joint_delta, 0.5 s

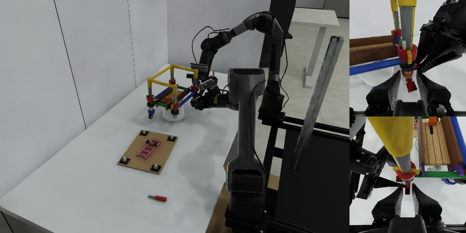R joints 4 100 -59 43 60 -107, 303 -166 80, 0 60 -80, 99 -8 -6, 21. L joints -73 125 -72 -74 -47 44, 295 -132 58, 84 -37 -40, -40 -92 1, 39. Camera -31 842 643, 34 -77 -55, -91 -41 0

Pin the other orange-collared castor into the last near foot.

R419454505449513578527 L449407619470478491499
